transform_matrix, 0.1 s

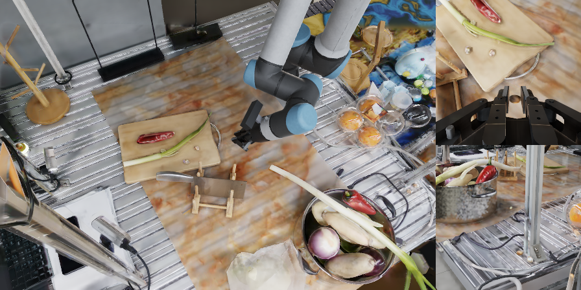R 301 -243 118, -33 -46 -82, -82 58 1, 16. Camera 787 -430 1036, -45 11 -89, 17 98 4
matrix: -0.471 -0.817 -0.334 0.301 -0.672 0.577 -0.464 -0.243 0.572 0.006 -0.821 0.118; gripper: 0.016

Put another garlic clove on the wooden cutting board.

matrix: -0.471 -0.815 -0.337 0.311 -0.670 0.579 -0.465 -0.345 0.574 0.007 -0.819 0.082; gripper: 0.000
